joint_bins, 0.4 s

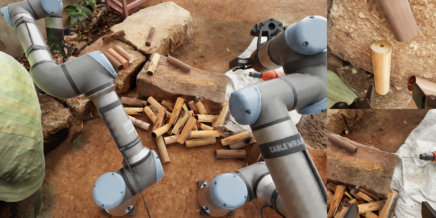R joints -71 -53 -112 -77 80 16, 377 -273 440, 50 -1 -87, 0 -100 1, 88. L joints -57 -142 -32 -123 113 25, 606 560 223, -57 11 -81, -1 -99 -12, 57. Camera -96 20 964, 50 0 -86, 0 -100 0

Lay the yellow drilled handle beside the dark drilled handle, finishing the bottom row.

128 128 128 128 128 128 255 128 129 125 129 129 128 166
